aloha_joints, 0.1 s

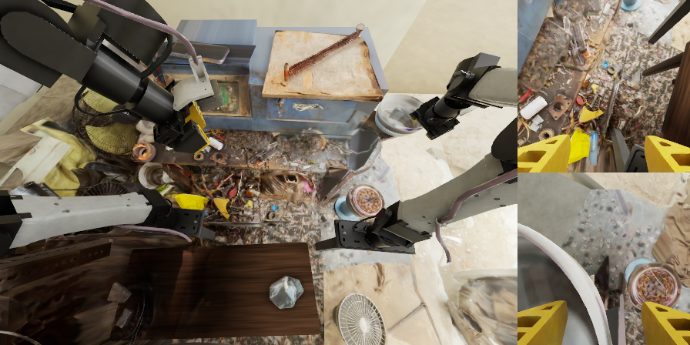R joints -24 98 64 -30 11 36, 352 -499 106, 32 -35 -88, -87 -49 -12, 47. L joints -37 63 79 -83 14 26, 145 148 292, 16 -43 -89, -92 -40 2, 48. Camera -81 -2 586, 43 7 -90, 8 -100 -4
[-0.649, 1.107, 1.385, -1.444, 0.250, 0.457, 0.51, -0.415, 1.713, 1.118, -0.522, 0.197, 0.628, 0.50]

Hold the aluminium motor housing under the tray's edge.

[-0.649, 1.107, 1.385, -1.444, 0.251, 0.457, 0.50, -0.417, 1.712, 1.111, -0.517, 0.182, 0.613, 0.42]
